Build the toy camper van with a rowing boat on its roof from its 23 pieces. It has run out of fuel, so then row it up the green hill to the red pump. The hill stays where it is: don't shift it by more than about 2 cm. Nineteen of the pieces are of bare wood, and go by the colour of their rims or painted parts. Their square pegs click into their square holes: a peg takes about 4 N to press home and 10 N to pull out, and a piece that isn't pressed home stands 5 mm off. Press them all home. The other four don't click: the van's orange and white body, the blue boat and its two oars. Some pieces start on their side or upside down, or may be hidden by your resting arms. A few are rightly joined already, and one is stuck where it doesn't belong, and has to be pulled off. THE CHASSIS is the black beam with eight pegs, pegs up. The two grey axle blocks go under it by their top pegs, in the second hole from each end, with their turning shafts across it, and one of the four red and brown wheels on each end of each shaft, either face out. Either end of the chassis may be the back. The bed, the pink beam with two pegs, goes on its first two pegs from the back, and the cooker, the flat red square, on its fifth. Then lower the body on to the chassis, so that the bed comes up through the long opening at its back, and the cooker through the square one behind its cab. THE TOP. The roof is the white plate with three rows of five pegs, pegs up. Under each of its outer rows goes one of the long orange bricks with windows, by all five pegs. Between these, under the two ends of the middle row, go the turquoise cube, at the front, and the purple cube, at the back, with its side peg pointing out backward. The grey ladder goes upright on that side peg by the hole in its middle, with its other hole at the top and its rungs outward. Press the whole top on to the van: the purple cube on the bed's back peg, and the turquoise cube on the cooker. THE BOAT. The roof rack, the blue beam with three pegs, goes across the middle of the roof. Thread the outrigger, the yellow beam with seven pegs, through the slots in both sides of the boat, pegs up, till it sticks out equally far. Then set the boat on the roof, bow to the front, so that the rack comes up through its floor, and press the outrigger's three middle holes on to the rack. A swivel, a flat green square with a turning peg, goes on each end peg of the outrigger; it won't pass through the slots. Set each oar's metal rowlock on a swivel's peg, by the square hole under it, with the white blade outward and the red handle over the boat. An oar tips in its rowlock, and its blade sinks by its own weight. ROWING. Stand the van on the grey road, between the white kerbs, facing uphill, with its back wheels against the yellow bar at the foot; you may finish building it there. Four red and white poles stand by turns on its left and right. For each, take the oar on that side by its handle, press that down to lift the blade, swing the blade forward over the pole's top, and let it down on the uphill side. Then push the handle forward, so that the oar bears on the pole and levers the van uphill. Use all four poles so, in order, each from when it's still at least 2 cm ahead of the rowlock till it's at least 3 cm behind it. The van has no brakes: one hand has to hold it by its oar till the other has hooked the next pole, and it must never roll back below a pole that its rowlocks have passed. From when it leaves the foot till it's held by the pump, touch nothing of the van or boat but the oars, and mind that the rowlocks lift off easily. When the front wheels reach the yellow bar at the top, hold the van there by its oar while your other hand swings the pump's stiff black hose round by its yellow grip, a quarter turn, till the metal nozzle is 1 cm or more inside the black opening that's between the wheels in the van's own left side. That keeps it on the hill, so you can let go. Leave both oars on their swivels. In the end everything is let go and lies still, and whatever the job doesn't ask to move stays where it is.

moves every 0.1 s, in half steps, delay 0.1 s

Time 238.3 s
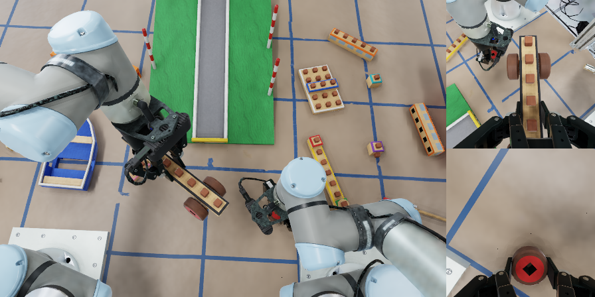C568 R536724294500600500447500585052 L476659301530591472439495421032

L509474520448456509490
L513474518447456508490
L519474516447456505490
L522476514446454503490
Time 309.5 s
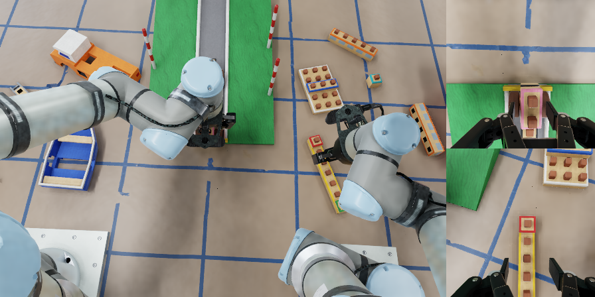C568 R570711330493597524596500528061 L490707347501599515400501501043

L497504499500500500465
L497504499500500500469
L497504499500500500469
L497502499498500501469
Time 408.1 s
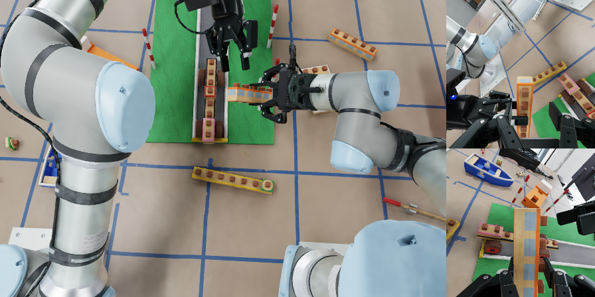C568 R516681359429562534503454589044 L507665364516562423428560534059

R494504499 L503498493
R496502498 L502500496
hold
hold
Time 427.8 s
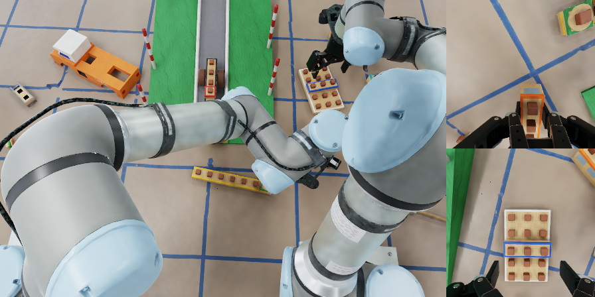C568 R575706392500600500598500522087 L559714330514597521416500554032

L502504499
hold
hold
hold
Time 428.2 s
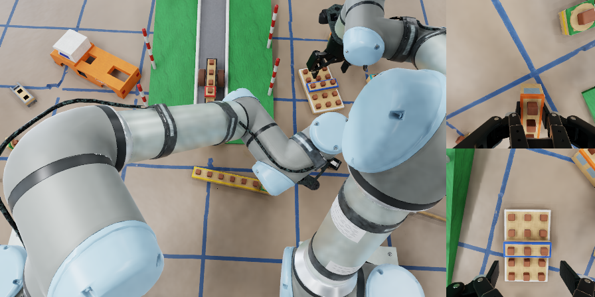C568 R575706392500600500598500522087 L559714330514597522415500553032

hold
L500506500
L500512500
L500516500
L499520498
L499520498
L499518498
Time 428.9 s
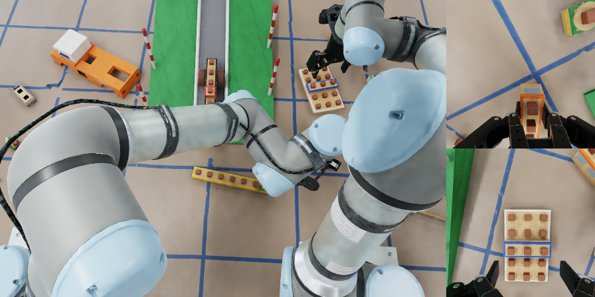C568 R575706392500600500598500522087 L559716330514597522415500553032

L499516498
L499516498
L498514501
L498512501
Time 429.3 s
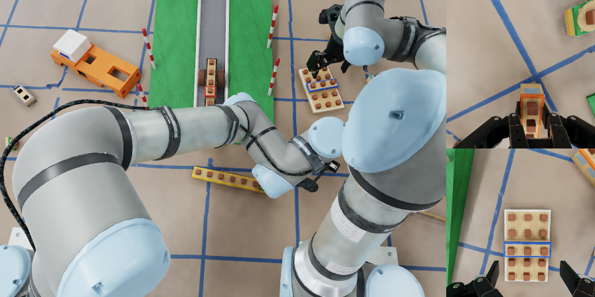C568 R575706392500600500598500522087 L559718330514597522415500553032

L498512501
L498510501
L498510501
L498510501
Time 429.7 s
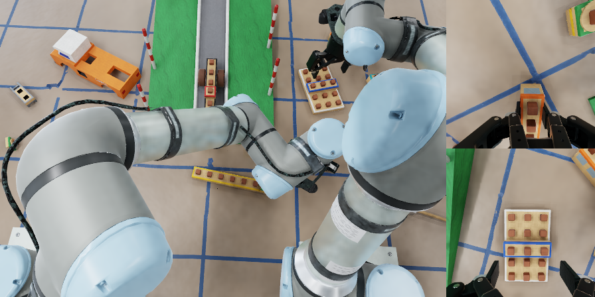C568 R575706392500600500598500522087 L559719330514597522415500553032

L498508501
L498508501
L498508501
L498508501
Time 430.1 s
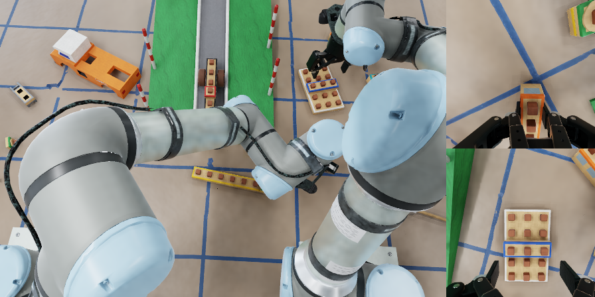C568 R575706392500600500598500522087 L559720330514597522415500553032

L498508501
L498508501
L498508501
L498508501
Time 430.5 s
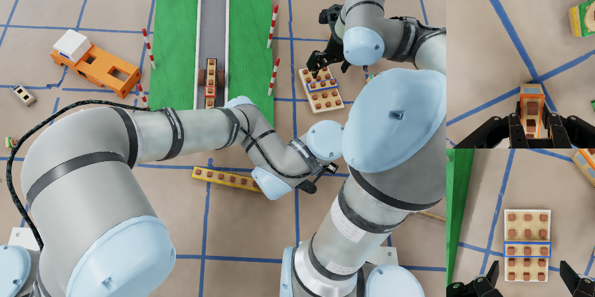C568 R575706392500600500598500522087 L559721330514597522415500553032

L498506501
L498504501
hold
hold
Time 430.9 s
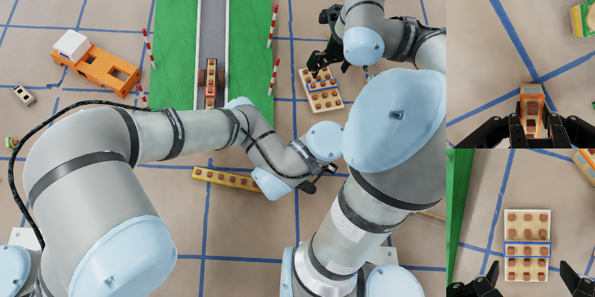C568 R575706392500600500598500522087 L559722330514597522415500553032

hold
L497502499500500500521
L497502499500500500521
L499500498500500500521
L500500500500500500521
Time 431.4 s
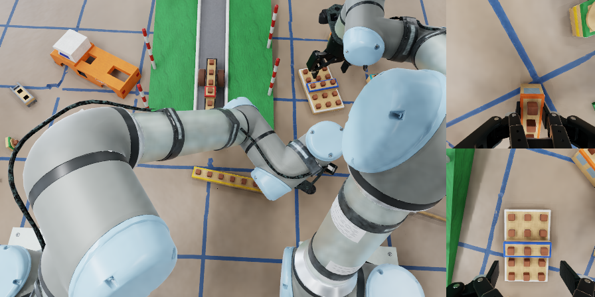C568 R575706392500600500598500522087 L559722330514597522415500553032

L500500500500500500521
L500498500500500500507
hold
hold
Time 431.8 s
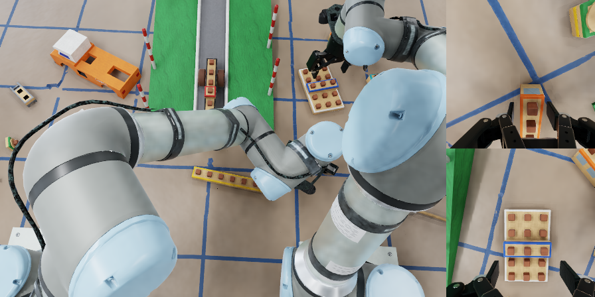C568 R575706392500600500598500522087 L559722330514597522415500553053

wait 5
L501486497
L498476494
L498474494
L497466492
L496462491
L495458489
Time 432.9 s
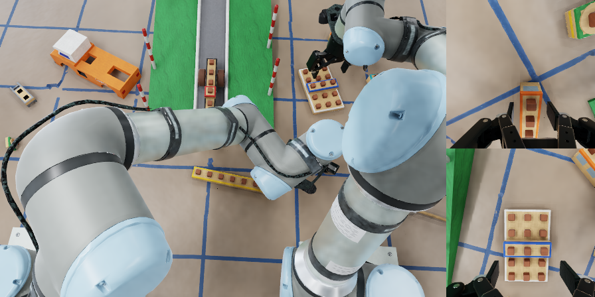C568 R575706392500600500598500522087 L559719329514597522415500553053

L495462489
L495460489
L495460489
L496468491
